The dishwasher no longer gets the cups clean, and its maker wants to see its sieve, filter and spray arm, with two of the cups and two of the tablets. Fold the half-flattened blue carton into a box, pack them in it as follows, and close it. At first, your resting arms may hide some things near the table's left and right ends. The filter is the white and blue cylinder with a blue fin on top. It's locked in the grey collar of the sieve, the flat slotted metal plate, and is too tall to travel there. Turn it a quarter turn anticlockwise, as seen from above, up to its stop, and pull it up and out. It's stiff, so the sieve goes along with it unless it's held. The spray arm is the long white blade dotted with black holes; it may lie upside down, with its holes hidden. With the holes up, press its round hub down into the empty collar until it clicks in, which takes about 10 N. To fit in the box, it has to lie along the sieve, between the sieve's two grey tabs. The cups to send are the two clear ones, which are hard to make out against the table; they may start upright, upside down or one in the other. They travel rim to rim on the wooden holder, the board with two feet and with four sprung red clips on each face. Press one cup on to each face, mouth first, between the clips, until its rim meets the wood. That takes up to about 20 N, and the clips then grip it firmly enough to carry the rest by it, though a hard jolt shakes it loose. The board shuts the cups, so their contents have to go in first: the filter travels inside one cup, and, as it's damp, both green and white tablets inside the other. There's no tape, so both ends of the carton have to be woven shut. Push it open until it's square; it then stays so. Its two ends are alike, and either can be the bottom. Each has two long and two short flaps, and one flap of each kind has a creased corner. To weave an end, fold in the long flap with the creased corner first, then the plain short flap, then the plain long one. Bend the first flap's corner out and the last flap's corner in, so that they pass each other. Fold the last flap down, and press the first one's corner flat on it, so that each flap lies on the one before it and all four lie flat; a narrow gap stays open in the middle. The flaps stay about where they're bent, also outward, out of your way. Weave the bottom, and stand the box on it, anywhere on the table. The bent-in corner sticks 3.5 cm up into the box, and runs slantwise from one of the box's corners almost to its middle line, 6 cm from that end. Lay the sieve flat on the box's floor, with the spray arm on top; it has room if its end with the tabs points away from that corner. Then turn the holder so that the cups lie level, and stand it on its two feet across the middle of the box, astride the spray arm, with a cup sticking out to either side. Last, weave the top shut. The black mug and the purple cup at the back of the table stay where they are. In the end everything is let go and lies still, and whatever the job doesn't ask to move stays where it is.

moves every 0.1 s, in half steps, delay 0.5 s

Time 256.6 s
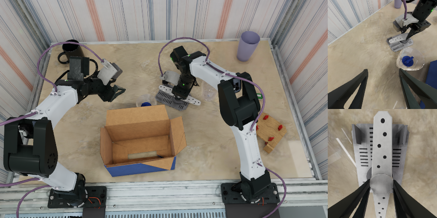C561 R514732396486599508543499590042 L456700388559564549564500423060

R497518494
R499518494
R499518494
R499518494
R500518496
R500518496
R499518494
R500518496
R500518496
R501510492494500497490
R503500490492500497490
R501496490494500497490
R499490492
R497490494
R495490494496500498490
R494496499
R494502501498500500490
R494502503
R496508500
R498514498
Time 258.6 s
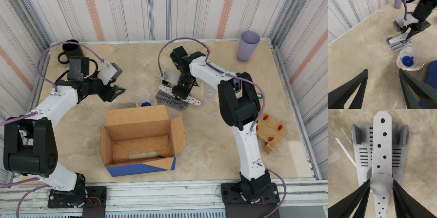C561 R514732395487599508543498590042 L456700388559564549564500423060

R500520496
R500518496
R500518496
R500518496
R500518496
R500518496
